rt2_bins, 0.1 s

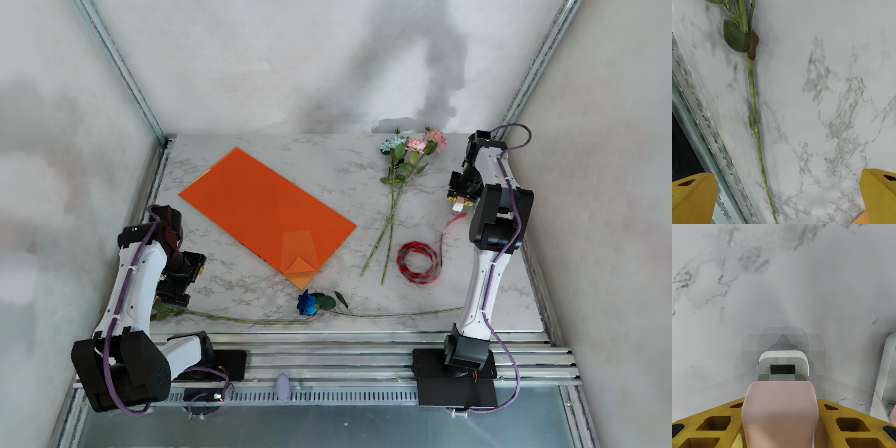R 476 -399 36, 8 -2 -100, -33 -94 -1, 26. L 162 331 125, -1 0 -100, 98 -19 -1, 69. Camera -162 -8 967, 51 -1 -86, -1 -100 1

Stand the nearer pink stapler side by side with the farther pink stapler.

0 128 128 128 128 128 128 255 128 128 128 128 128 128 64
